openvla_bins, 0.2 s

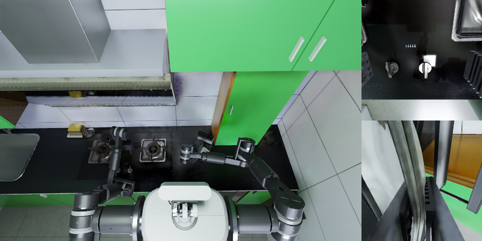R 149 194 1353, 45 -14 88, 28 -92 -29, 9. L -399 226 1357, 1 58 81, 100 -1 -1, 80. Camera 1419, -2 -56 -83

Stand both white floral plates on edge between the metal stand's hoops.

128 126 127 129 128 128 0 128 128 128 128 128 128 255
